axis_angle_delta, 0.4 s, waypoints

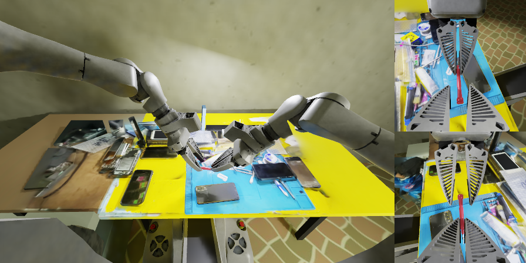R 169 -61 95, 15 58 -80, 97 -25 0, 9. L 180 -4 106, -14 -50 -86, -97 24 1, 40. Base. Camera -231 24 575, 79 -3 -61, -3 -100 1

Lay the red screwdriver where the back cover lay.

right rotation: -0.37 -0.27 0.89 0.3; gripper: 0.3
left position: -0.1 -0.6 -0.9; rotation: -0.27 0.54 -0.80 0.1; gripper: 4.0
base: 0.0 -0.1 0.0
